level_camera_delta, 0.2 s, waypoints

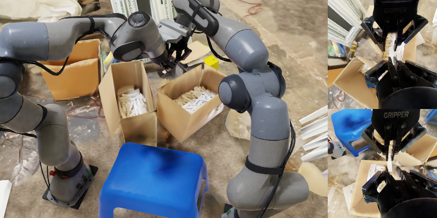R 31 809 927, -31 86 -41, -78 2 63, 36. L 8 803 887, 26 91 33, 78 0 -62, 14. Camera 1184, 0 77 64, 100 0 0

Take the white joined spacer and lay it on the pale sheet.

R501503491499501503501 L500500500500500500486
